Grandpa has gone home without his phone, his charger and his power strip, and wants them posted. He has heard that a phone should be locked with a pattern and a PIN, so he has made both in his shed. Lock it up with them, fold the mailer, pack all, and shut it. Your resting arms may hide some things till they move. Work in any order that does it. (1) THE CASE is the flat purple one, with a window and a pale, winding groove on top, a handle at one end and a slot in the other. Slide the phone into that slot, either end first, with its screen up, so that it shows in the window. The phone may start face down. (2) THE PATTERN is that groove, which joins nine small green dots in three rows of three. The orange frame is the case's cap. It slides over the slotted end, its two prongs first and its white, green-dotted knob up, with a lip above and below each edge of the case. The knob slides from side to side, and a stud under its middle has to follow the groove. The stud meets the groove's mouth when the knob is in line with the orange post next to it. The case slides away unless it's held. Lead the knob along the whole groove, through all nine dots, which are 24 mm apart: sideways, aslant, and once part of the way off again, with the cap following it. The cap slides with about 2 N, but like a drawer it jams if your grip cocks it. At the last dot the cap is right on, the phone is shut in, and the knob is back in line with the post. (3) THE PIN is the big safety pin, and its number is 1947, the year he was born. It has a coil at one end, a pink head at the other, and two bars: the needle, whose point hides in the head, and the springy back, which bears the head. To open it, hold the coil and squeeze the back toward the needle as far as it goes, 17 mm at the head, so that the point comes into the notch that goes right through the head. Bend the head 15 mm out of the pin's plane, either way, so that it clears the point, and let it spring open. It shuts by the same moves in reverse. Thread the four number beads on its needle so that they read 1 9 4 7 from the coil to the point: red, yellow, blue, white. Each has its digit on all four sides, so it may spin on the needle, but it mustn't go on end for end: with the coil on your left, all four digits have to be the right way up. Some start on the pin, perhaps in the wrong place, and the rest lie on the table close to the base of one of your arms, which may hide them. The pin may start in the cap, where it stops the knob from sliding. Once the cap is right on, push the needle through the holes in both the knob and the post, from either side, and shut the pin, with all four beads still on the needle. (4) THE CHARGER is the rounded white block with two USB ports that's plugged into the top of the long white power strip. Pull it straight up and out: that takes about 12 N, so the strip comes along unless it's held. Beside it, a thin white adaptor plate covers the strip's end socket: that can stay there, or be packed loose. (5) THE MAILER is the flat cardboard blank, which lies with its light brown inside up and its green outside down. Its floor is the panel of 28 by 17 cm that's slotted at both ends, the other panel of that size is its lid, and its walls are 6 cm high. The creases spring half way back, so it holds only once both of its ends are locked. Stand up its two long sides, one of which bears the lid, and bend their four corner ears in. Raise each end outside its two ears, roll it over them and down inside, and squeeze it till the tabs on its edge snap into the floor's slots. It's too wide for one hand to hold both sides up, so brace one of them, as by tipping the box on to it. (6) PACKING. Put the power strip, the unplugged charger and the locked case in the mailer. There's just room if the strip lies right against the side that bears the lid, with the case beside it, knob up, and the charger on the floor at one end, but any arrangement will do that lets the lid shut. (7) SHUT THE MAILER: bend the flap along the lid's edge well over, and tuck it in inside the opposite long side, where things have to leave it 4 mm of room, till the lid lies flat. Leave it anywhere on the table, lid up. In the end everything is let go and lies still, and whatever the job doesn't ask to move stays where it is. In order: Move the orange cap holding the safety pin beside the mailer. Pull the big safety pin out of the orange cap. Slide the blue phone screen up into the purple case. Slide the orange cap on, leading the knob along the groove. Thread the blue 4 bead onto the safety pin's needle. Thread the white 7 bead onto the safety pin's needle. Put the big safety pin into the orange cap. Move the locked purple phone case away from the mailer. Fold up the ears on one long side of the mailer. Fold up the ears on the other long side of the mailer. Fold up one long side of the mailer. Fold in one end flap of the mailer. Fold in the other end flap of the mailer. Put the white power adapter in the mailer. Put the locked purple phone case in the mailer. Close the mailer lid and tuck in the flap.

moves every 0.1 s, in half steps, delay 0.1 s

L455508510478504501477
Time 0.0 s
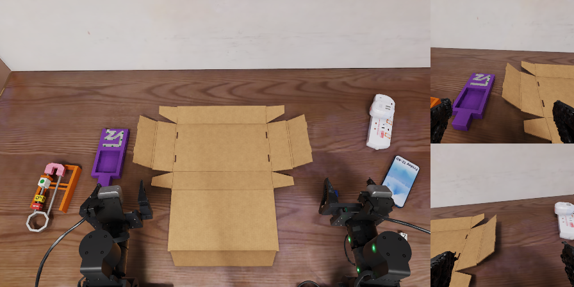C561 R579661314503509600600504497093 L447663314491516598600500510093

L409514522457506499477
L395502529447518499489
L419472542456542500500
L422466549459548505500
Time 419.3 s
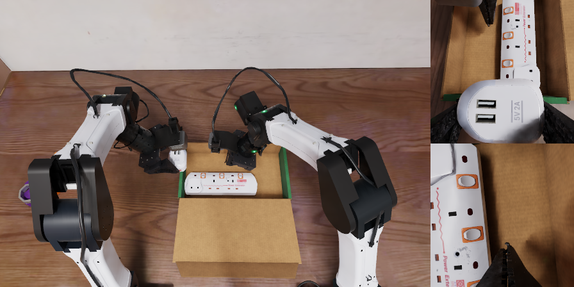C561 R511695341457590500507503600000 L479679335560580496501495400066

R491482519508494504500 L497492510506502501490
R491482519508496504500 L497492510506502501490
R491482519508496504500 L498492511506502501490
R491482519508496504500 L497492510
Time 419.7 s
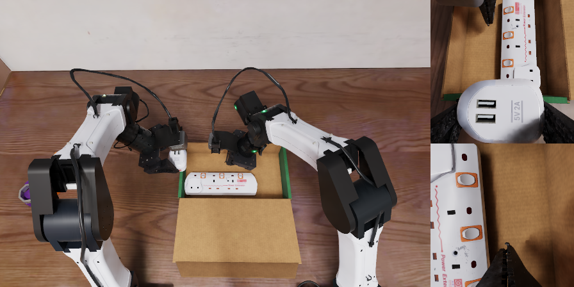C561 R511695341457590501506502600000 L478678336560580497500496400066

R490482517506496505500 L498494507
R490482517506496505500 L498498504
R489482518506496505500 L498498504
R489482518506496505500 L498498504
R489480518506496505500 L498498504
R490480517506496505500 L498496504
R490480517506496505500 L500498503
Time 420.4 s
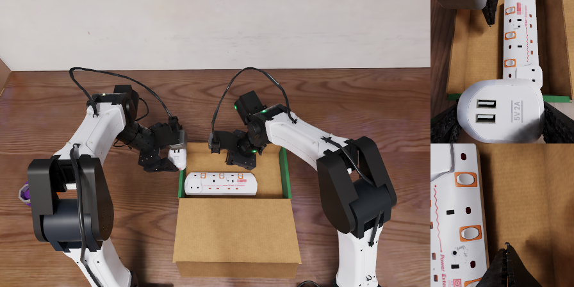C561 R511695341457590501506502600000 L478678336560580498500497400066

R490482517506496505500
R490482517506496505500
R490482517506496505500
R490482517506496505500
R490482517506496505500
R492484513506496505500
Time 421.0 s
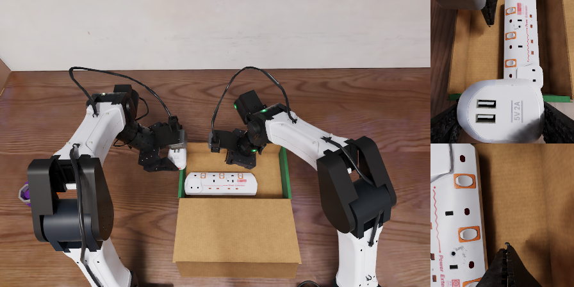C561 R510694343456590502506501600000 L478678336560580498500497400066

R496490508
R498494504
R498494504
R494506505
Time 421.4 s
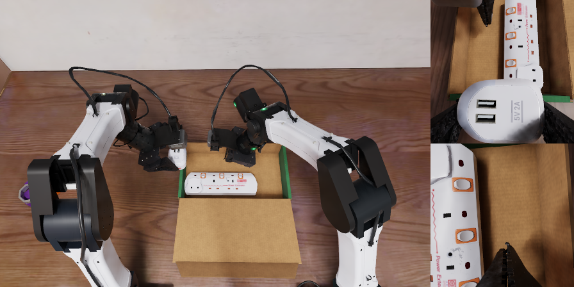C561 R510694343456590502504499600000 L478678336560580498500497400066

R489516505
R491518501
R491522494
R490522493
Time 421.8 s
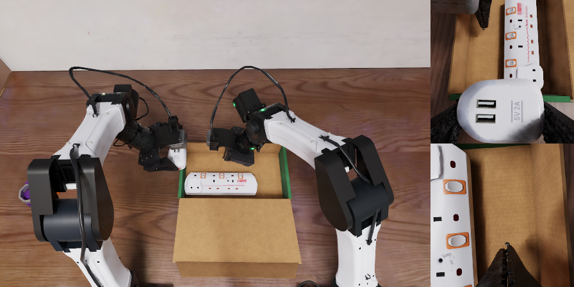C561 R509695345455589504504497600000 L478678337560580498500497400066

R490526490494500502500
R496524488493500500500
R496524488493500500500
R495522489
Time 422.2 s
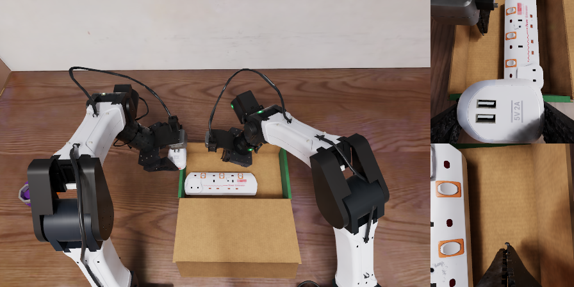C561 R508698345455589504504498600000 L478678337560580498500497400066

R492524489
R493526488
R494522485494500502500
R498518484494500502500
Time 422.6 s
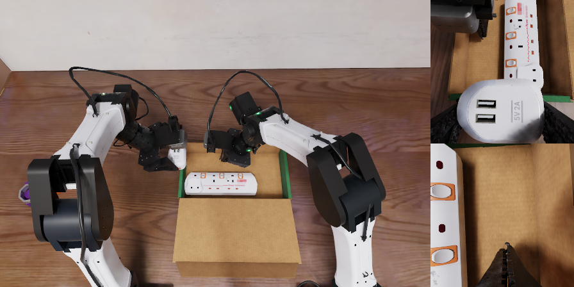C561 R507700346454589505503496600000 L478678337560580498500497400066

R501516482493500500500
R503516480492502499500
R503516480492502499500
R503516480492502499500
R503516480492502499500
R503516480492502499500
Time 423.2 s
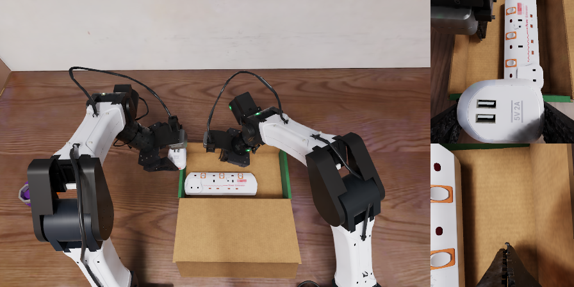C561 R506700346454589505503496600000 L478678337560580498500497400066

R503514483493502500500
R501514484493502500500
R502512486493502500500
R501510487494502499500
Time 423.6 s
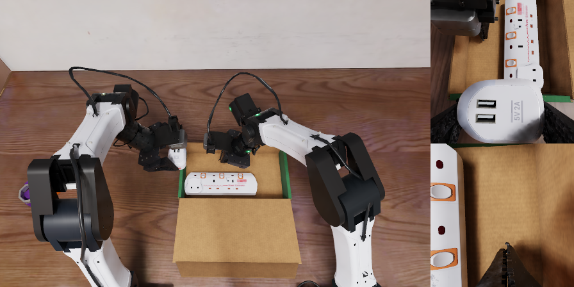C561 R506700345454589504502497600000 L478678337560580498500497400066

R501510487494502499500
R502512489494502499500
R502510489494502499500
R503512488494502499500
R502510489494502499500
R503510488494502499500
R502510489494502499500
R502510489494502499500
R503510488494502499500
R503510488494502499500
R502510489494502499500
R502510489494502499500
R503510488494502499500
R503510488494502499500
R502514486494502499540
R503520483494502499540
R502518479494502499540
R502516476494502499539
R506510481496504501529
